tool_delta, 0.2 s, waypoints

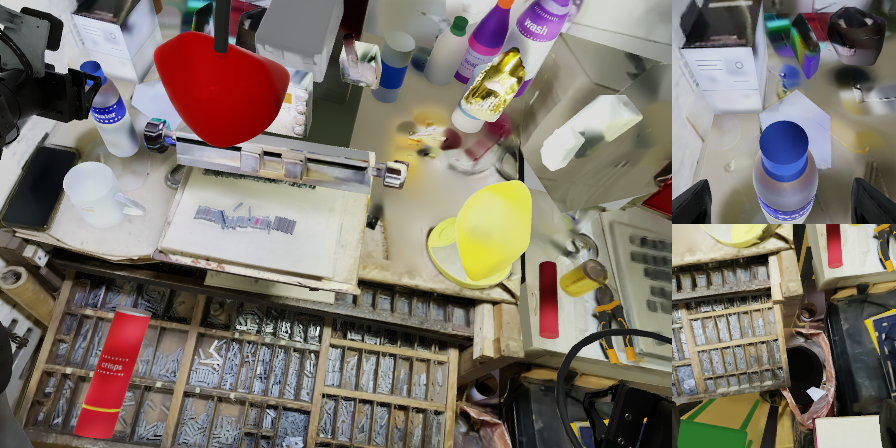R 351 417 41, 11 88 46, 96 1 -26, 98. L -327 518 507, 18 49 85, 98 0 -20, 68. Camera 732, 12 87 48, 99 -13 0

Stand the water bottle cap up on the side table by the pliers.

R500500500 L499502548501497500499
